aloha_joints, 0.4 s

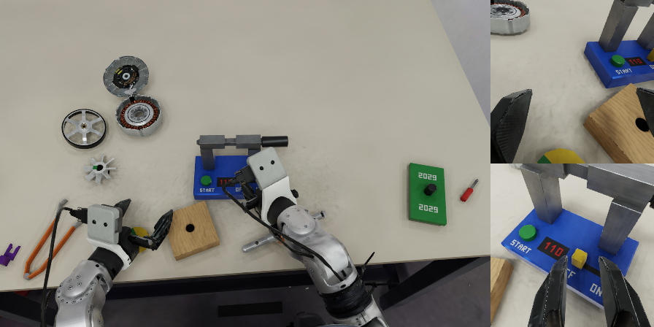R joints -18 -2 11 -17 9 57 -4, 372 -59 64, 86 25 -44, 28 -96 0, 27. L joints -13 25 4 -1 -23 33 -34, 359 129 65, 76 -58 -29, -55 -81 19, 82. Camera 60 31 687, 48 -12 -87, -25 -97 0
[-0.229, 0.434, 0.067, -0.012, -0.401, 0.575, -0.594, 1.00, -0.316, -0.034, 0.193, -0.290, 0.150, 0.991, -0.070, 0.32]

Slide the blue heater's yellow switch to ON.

[-0.229, 0.434, 0.067, -0.012, -0.401, 0.575, -0.594, 1.00, -0.314, -0.031, 0.206, -0.294, 0.143, 0.994, -0.076, 0.32]
